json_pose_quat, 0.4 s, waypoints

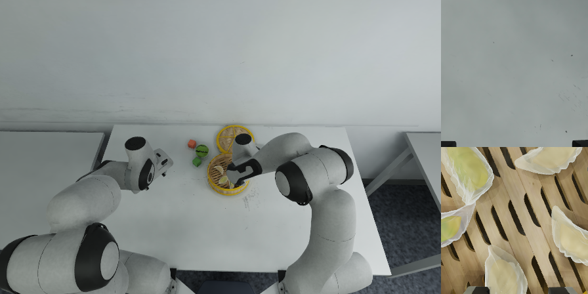R 507 -63 51, -1 0 -100, 100 3 -1, 38. L 372 313 212, 0 0 -100, 72 -69 0, 78. Camera -115 1 1185, 56 3 -83, 2 -100 -2
{"right": {"position": [0.507, -0.063, 0.051], "rotation": [0.003, -0.695, -0.719, 0.002], "gripper": 0.038}, "left": {"position": [0.372, 0.313, 0.212], "rotation": [0.001, 0.920, 0.392, 0.001], "gripper": 0.078}}

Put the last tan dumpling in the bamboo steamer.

{"right": {"position": [0.499, -0.088, 0.123], "rotation": [0.001, -0.698, -0.716, -0.001], "gripper": 0.078}, "left": {"position": [0.372, 0.313, 0.211]}}
